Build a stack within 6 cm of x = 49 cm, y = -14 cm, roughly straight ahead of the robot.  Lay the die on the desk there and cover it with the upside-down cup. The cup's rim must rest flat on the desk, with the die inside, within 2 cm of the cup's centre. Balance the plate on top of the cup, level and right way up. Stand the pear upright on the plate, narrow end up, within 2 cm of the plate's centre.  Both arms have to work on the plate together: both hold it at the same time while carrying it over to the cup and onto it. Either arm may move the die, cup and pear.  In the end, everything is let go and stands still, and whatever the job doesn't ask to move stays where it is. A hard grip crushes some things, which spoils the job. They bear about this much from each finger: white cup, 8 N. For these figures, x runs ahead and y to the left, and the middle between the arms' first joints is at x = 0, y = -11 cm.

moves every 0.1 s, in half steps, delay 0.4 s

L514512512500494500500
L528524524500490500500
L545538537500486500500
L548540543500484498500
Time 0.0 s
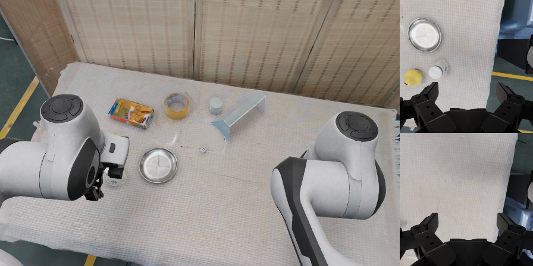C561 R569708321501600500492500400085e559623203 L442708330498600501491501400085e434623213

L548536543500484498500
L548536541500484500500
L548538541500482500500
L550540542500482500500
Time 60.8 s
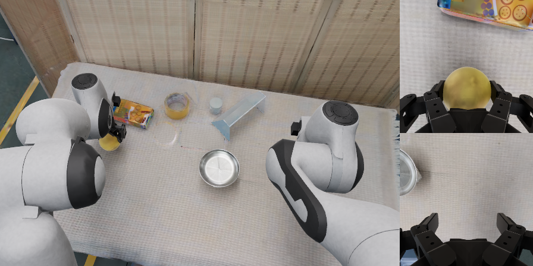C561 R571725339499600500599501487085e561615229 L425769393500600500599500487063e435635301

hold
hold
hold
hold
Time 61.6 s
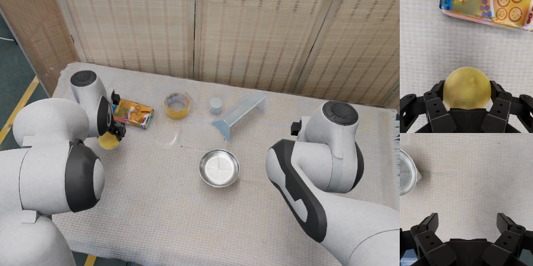C561 R571725339499600500599501487085e561615229 L425768392499600500599501487063e435633299

L563480475
L563484479
L563484477
L567484476
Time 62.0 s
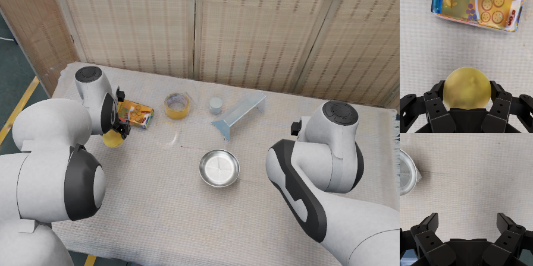C561 R571725339499600500599501487085e561615229 L433761390499600500599501487063e437630295

L542492485
L540492485
L546492484
L571488476
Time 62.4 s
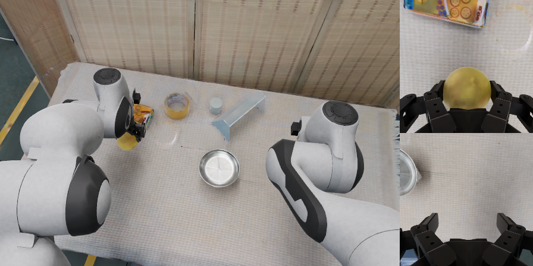C561 R571725339499600500599501487085e561615229 L447758386499600500599501487063e441627291

L550490483
L538492485
L544492484
L573488475
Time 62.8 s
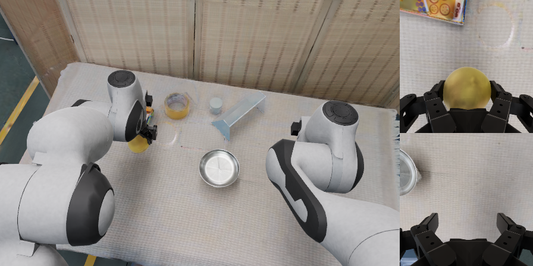C561 R571725339499600500599501487085e561615229 L458756383500600500599500487063e443626288

L550492483
L536494486
L542492485
L571488476
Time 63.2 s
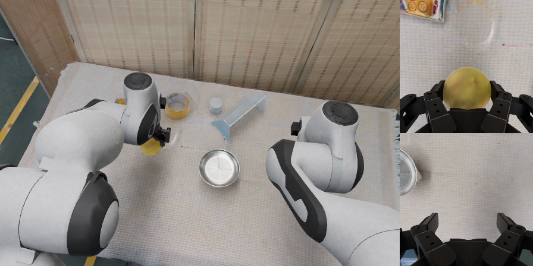C561 R571725339499600500599501487085e561615229 L469754379499600500599500487063e445625286

L575486475
L562488481
L552490485
L560490482
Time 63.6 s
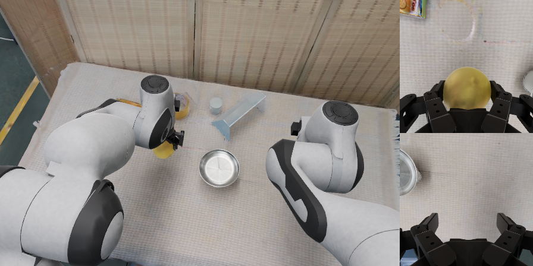C561 R571725339499600500599501487085e561615229 L480752375500600500599500487063e448624284

L561488479
L548490484
L550492485
L554494485
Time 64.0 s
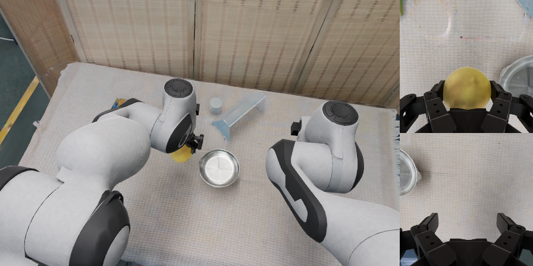C561 R571725339499600500599501487085e561615229 L492750372499600500599501487063e451624282

L543496489
L542498487
L541500489
L556504484
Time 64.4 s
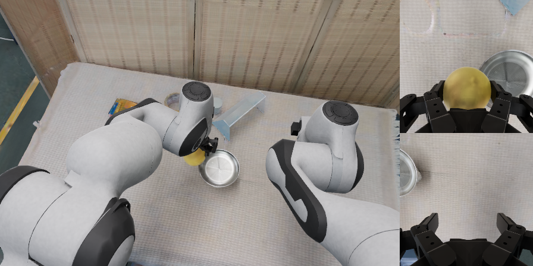C561 R571725339499600500599501487085e561615229 L503748368500600500599500487063e453624281

L556510484
L526510496
L516512499
L519514495
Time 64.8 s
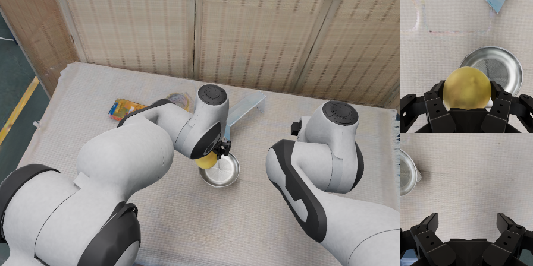C561 R571725339499600500599501487085e561615229 L514748365499600500599501487063e456624281

L523516494
L514518498
L505516503
L500516502
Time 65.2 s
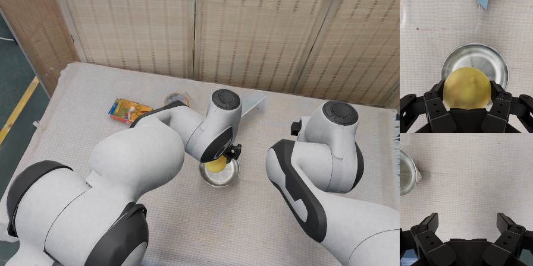C561 R571725339499600500599501487085e561615229 L519750363499600500599501487063e458626283

L504516499
L502514500
L502514500
L500514502
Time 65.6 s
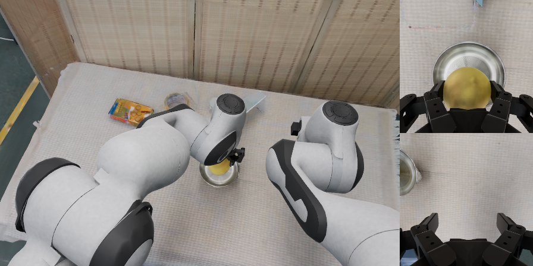C561 R571725339499600500599501487085e561615229 L520754363499600500599501487063e460627284

L500508502
hold
hold
hold
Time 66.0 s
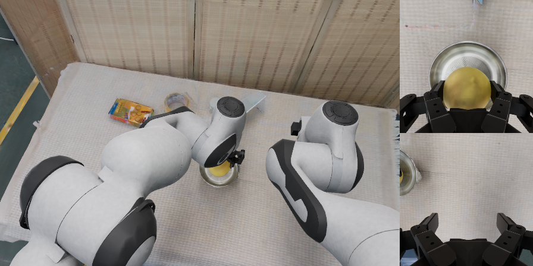C561 R571725339499600500599501487085e561615229 L521756363499600500599501487063e460628285

L500502502500500500522
L500500500500500500522
L500498500500500500522
L500494500500500500514
L500476500500500500505
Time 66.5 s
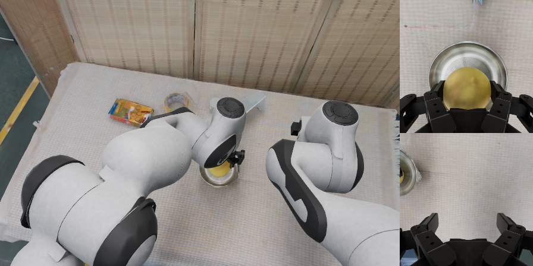C561 R571725339499600500599501487085e561615229 L521756363499600500599501487063e461628286

L500456498
L499420496
L501398496
L501386496
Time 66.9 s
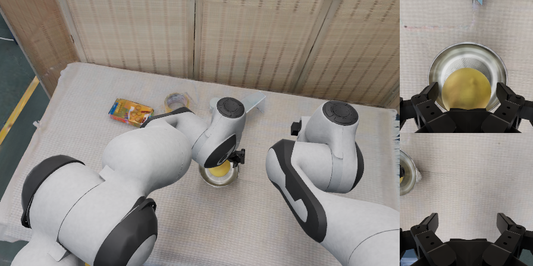C561 R571725339499600500599501487085e561615229 L521756363499600500599501487085e460627284

L499390494
L501420494
L501446496
L501480496
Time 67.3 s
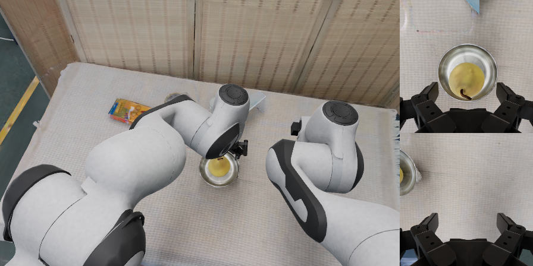C561 R571725339499600500599501487085e561615229 L521736364499600501599501487085e456623278

L501494496
L501500496
L501498496
L501498496
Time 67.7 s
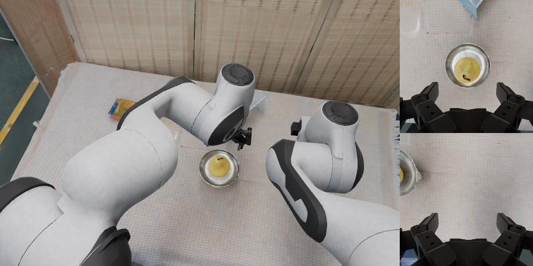C561 R571725339499600500599501487085e561615229 L521724364499600501599501487085e453621273

L501498496
hold
hold
hold
hold
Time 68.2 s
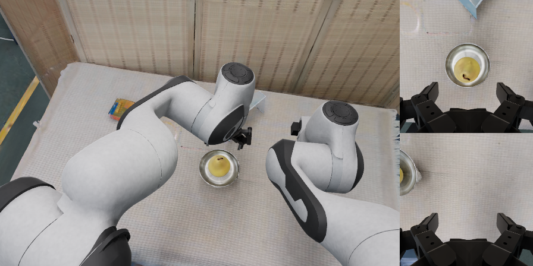C561 R571725339499600500599501487085e561615229 L521724363499600500599501487085e453621273

hold
hold
hold
hold
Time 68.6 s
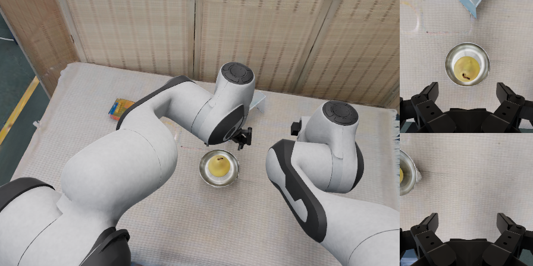C561 R571725339499600500599501487085e561615229 L521724363499600500599501487085e453621273

hold
hold
hold
hold
